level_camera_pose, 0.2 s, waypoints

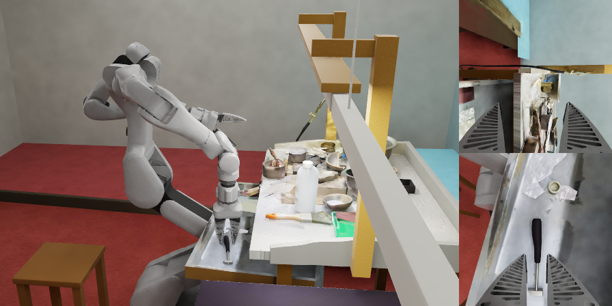R -9 891 1505, -1 100 9, 100 1 7, 38. L 45 644 2029, 93 34 -10, 34 -94 -3, 119. Camera 938, 0 34 94, 100 0 0
R498723626499600509600501507038 L511661757593534490534406497119

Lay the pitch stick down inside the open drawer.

R503709632499599511600501507034
